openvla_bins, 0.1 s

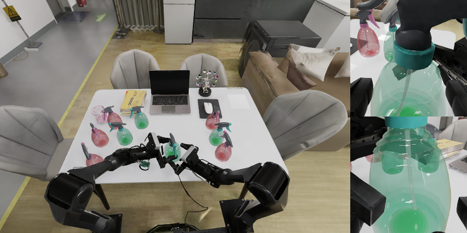R 5 179 788, -76 -34 56, 63 -61 49, 89. L -18 151 766, 90 -7 44, 34 73 -59, 75. Camera 864, 0 -66 -75

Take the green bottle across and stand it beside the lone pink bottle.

127 128 129 128 128 128 255 128 128 128 128 128 128 135
